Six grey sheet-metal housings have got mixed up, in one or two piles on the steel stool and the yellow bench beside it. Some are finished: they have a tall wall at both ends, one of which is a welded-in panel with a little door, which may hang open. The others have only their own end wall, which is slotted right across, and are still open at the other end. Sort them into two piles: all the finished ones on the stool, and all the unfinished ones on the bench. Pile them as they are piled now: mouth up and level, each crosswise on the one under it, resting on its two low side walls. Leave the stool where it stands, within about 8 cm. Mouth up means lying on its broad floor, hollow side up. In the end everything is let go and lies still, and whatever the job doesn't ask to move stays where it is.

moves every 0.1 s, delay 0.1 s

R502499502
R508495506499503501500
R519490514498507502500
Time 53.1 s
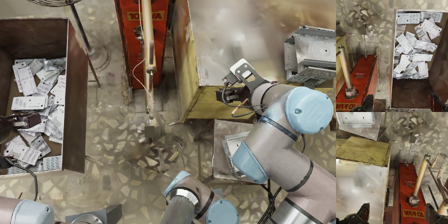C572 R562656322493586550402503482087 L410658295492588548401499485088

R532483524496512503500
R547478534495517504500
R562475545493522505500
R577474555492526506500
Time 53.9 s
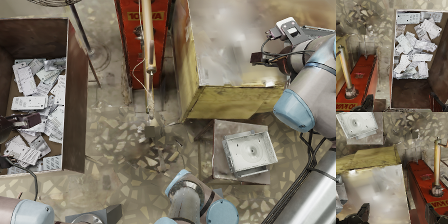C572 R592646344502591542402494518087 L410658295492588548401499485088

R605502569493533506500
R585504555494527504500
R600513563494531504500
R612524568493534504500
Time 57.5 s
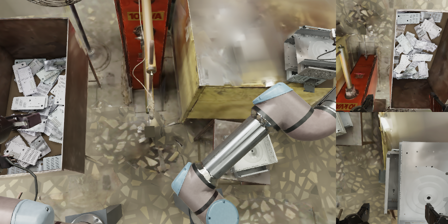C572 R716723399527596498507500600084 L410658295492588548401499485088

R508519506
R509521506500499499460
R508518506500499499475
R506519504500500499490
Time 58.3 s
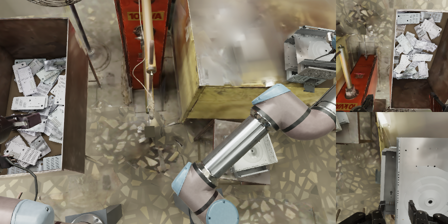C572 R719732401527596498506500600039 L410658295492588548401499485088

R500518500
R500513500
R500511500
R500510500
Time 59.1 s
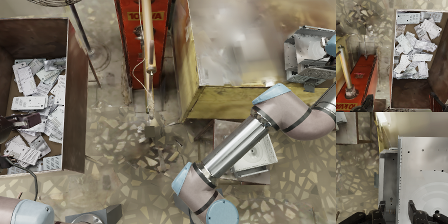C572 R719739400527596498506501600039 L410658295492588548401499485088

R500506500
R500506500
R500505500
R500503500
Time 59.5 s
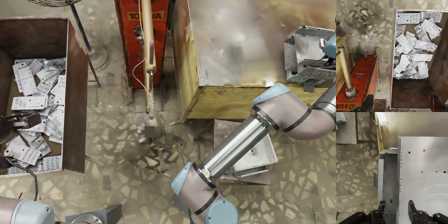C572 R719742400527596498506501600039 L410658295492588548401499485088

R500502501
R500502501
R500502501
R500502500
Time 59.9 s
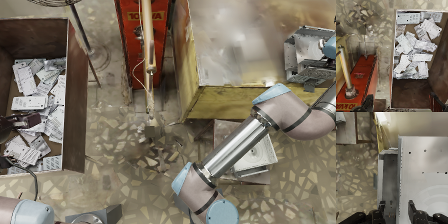C572 R719742400527596498506500600039 L410658295492588548401499485088

R500503500
R500503500
hold
R500502501
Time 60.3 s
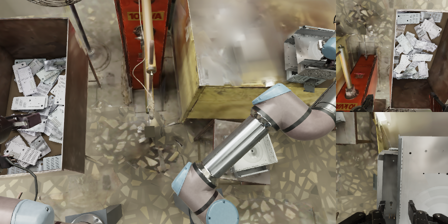C572 R719744400527596498506501600039 L410658295492588548401499485088

R500502500
R500502500
R500503500
hold
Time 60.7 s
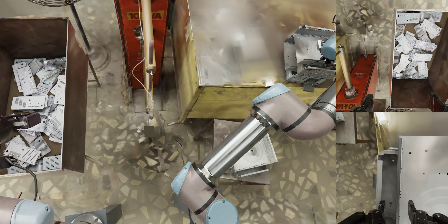C572 R719745400527596498506500600039 L410658295492588548401499485088

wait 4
R500498500
R500498500
R500498500
hold
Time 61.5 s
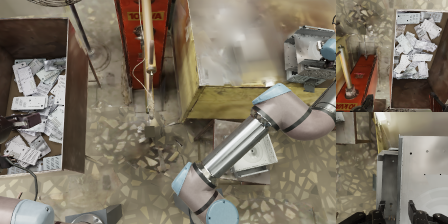C572 R719745400527596498506500600039 L410658295492588548401499485088

hold
hold
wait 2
R500500500500500500461
R500500500500500500461
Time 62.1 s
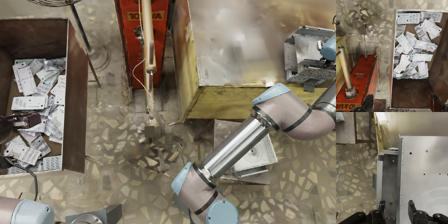C572 R719745400527596498506500600039 L410658295492588548401499485088

R500500500500500500461
hold
R500500500500500500468
R500500500500500500484
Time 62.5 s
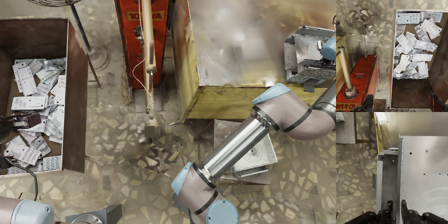C572 R719745400527596498506500600003 L410658295492588548401499485088

hold
hold
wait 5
R500485500
R500470500
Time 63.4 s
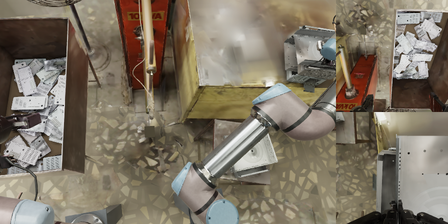C572 R719744400527596498506500600003 L410658295492588548401499485088

R490452500
R481439500
R463434499
R448433500500499499496
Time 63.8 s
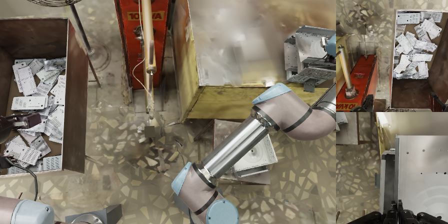C572 R716734400527596498506500600004 L410658295492588548401499485088

R437437498500498500496
R430441498
R445455498
R443456498501498499496
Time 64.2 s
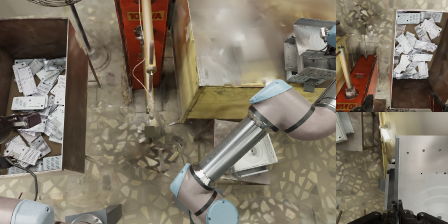C572 R701719400527596498505501600004 L410658295492588548401499485088

R441456498
R435452498501497499496
R429449498
R426447498
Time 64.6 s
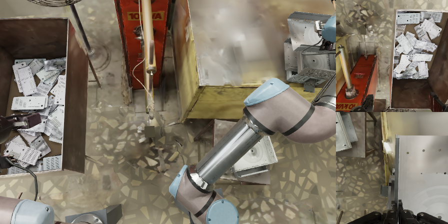C572 R687709399527596499503500600004 L410658295492588548401499485088

R442459498
R441459498500498500497
R440458497
R434454497500497500497
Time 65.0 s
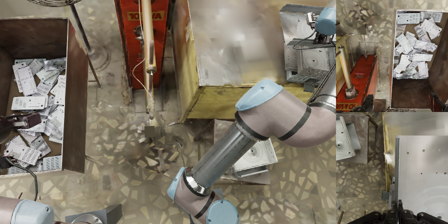C572 R672698399527596499502500600004 L410658295492588548401499485088

R447463498
R462473499
R478484499
R489492500
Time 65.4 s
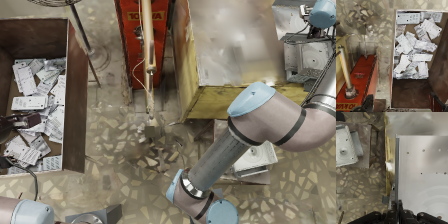C572 R660690398527596500500500600004 L410658295492588548401499485088

R494495500
R497497500
R498498500
hold
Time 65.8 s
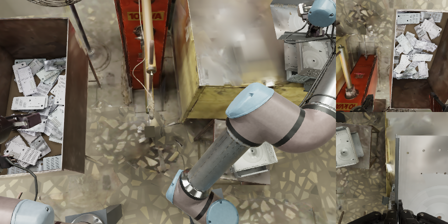C572 R659689398527596500499500600004 L410658295492588548401499485088

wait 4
R501507502
R499526507
R496554513
R491587518500499500497
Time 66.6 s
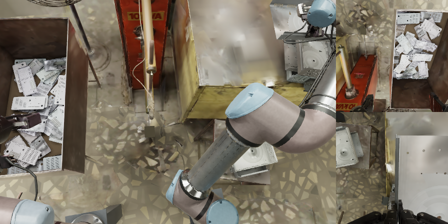C572 R659691399528596500500500600004 L410658295492588548401499485088

R484619520
R486600515
R479616511499498500497
R472627504499497500497
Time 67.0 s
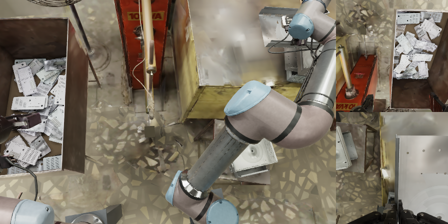C572 R656715403528596501499500600004 L410658295492588548401499485088

R475603501
R468613494
R464614487500498500497
R460615481
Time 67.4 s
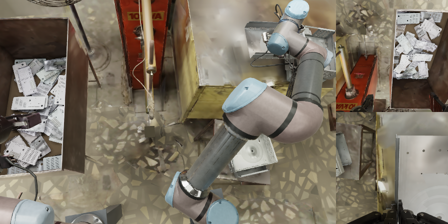C572 R649742403528596501497500600004 L410658295492588548401499485088

R461605478500498500497
R467582479
R477555485
R486533490
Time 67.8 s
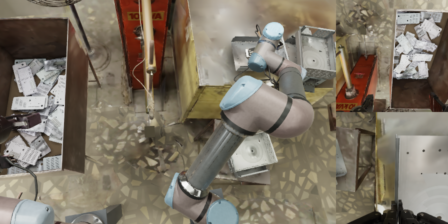C572 R640765398528596501495500600004 L410658295492588548401499485088

R493518494
R496510497
R498506498
R499504499
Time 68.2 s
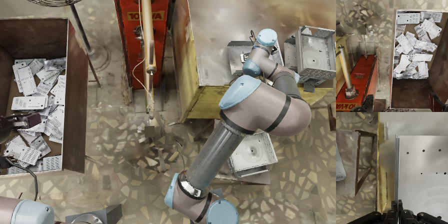C572 R639769397528596501495500600004 L410658295492588548401499485088

R499503500
R500502500
hold
hold
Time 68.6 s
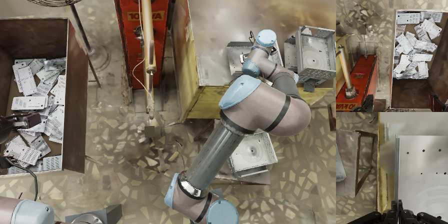C572 R639770397528596501495500600004 L410658295492588548401499485088

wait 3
R500504501
R500509502
R500512502
R500514502
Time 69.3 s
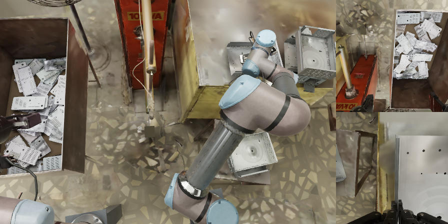C572 R639771397528596501495500600004 L410658295492588548401499485088

R500515501
R500515501
R500514500
R500513500
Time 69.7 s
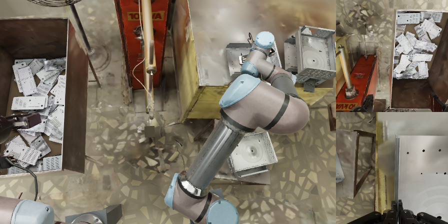C572 R639775398528596501495500600004 L410658295492588548401499485088

R500512500
R500512500
R499511499
R499510499
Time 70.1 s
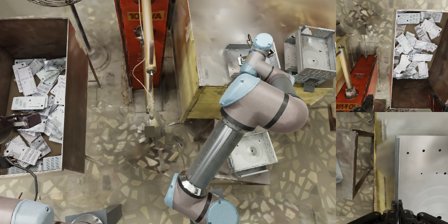C572 R639777398528596501495500600004 L410658295492588548401499485088

R499509499
R499508499
R499508499
R499507499
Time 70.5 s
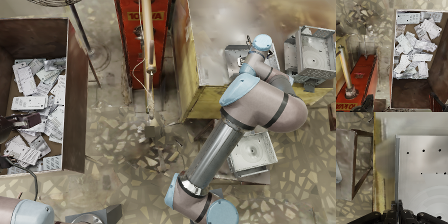C572 R639779398528596501495500600004 L410658295492588548401499485088

R499506499
R499506499
R499506499
R499506499
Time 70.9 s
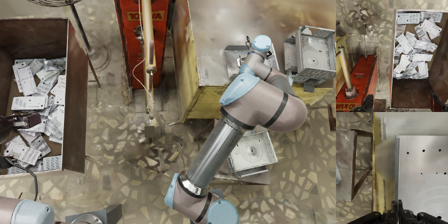C572 R639780398528596501495500600004 L410658295492588548401499485088

R499505499
R499505499
R499505499
R500505499
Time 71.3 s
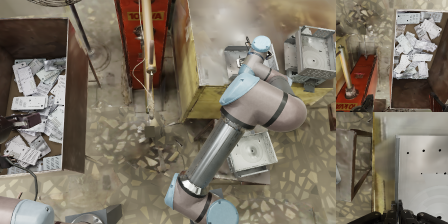C572 R639781398528596501495500600004 L410658295492588548401499485088

R500506499
R499506499
R499505499
R499504499
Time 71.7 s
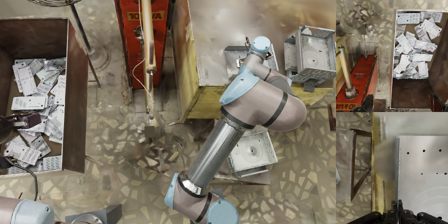C572 R639782398528596501495500600004 L410658295492588548401499485088

R499503499
R499502499
R499502499
hold
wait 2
